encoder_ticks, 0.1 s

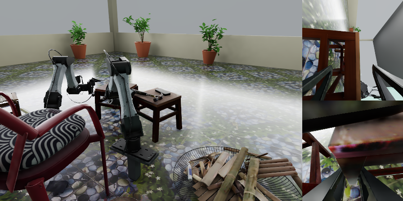R joints 54 125 68 -2 59 58, 372 -21 175, 85 -29 -44, -34 -94 -4, 30. L joints 31 134 53 79 81 -89, 431 355 224, 65 -76 0, 1 1 100, 93. Camera -529 -705 661, 79 49 -37, 52 -85 0
2664,3470,2816,2030,2724,2703,30,2402,3570,2654,2946,2966,1033,93

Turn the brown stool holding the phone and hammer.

2641,3503,2853,1921,2812,2793,0,2402,3570,2654,2946,2966,1033,93
